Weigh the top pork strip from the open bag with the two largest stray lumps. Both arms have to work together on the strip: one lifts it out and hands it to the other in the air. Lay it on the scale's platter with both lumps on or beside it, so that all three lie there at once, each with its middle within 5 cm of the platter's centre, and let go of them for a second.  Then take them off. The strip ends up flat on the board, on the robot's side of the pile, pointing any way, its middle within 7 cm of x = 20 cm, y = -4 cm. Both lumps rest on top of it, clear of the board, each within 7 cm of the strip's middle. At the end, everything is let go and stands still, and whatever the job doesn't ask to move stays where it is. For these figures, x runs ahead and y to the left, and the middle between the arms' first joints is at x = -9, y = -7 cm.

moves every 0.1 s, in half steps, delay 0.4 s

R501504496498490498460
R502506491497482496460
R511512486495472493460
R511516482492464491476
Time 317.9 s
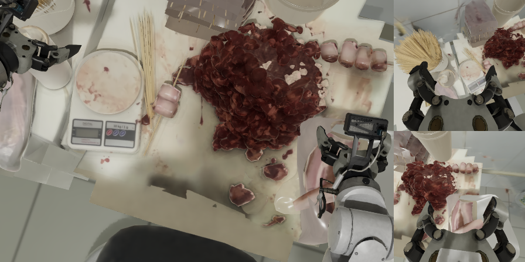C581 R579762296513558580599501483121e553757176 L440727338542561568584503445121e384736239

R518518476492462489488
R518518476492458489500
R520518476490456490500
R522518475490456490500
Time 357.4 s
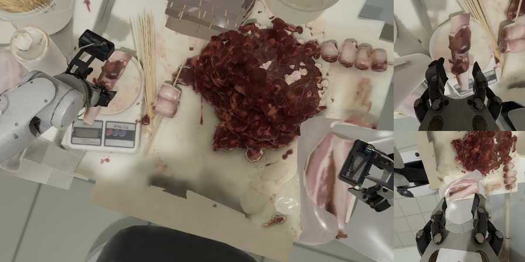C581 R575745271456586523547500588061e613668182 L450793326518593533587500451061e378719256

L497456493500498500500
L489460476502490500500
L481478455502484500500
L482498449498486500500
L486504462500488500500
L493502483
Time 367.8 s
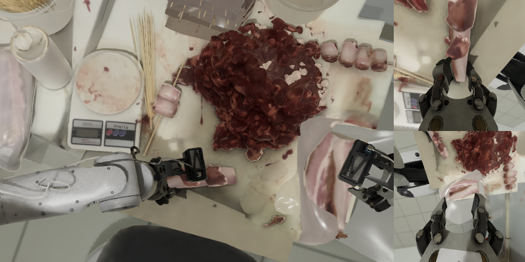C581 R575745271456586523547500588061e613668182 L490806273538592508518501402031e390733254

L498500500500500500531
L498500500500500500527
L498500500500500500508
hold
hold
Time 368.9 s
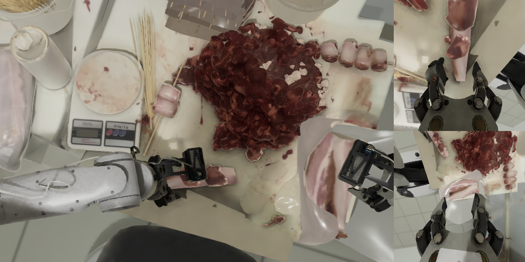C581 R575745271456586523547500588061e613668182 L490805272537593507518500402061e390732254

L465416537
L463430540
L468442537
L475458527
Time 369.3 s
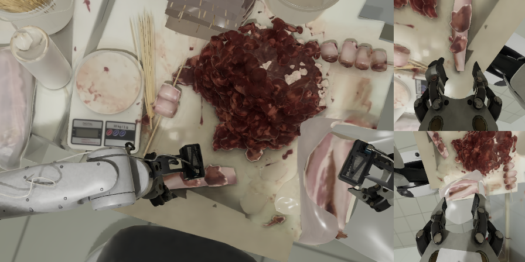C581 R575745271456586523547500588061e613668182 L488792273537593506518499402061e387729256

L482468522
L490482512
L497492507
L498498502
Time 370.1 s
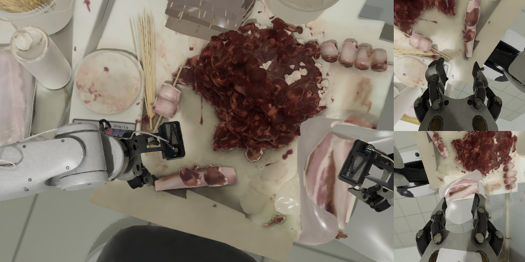C581 R575745271456586523547500588061e613668182 L480776281538592507518500402061e379719258

hold
hold
hold
hold
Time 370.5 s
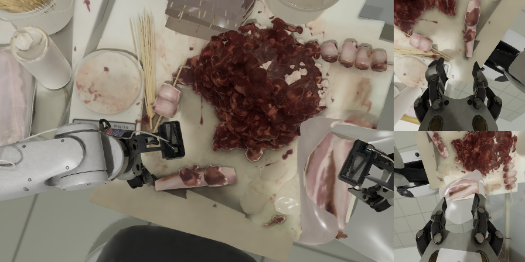C581 R575745271456586523547500588061e613668182 L480776281538592507519500402061e379719258

hold
hold
hold
hold
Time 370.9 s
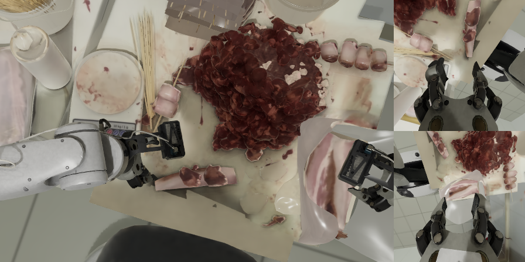C581 R575745271456586523547500588061e613668182 L479776282538592507519500402061e379719258

hold
hold
hold
hold
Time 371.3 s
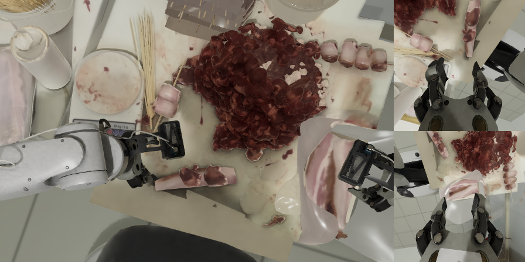C581 R575745271456586523547500588061e613668182 L479776282538592507519500402061e379719258

done
